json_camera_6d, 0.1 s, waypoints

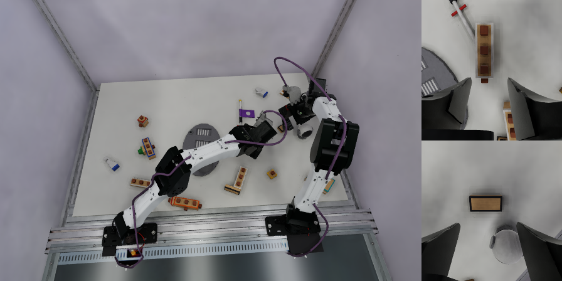R 362 -81 1092, -25 8 96, 85 -46 26, 94. L 147 23 1024, 18 -14 97, 84 54 -8, 59. Camera 974, -1 -51 -86
{"right": {"position": [0.362, -0.081, 1.092], "rotation": [-0.466, -0.883, -0.051, 0.848, -0.463, 0.258], "gripper": 0.094}, "left": {"position": [0.147, 0.023, 1.024], "rotation": [0.514, -0.831, -0.213, 0.839, 0.538, -0.078], "gripper": 0.059}}

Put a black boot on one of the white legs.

{"right": {"position": [0.362, -0.081, 1.092], "rotation": [-0.468, -0.882, -0.050, 0.847, -0.464, 0.262], "gripper": 0.094}, "left": {"position": [0.143, 0.024, 1.026], "rotation": [0.523, -0.828, -0.203, 0.839, 0.542, -0.052], "gripper": 0.060}}
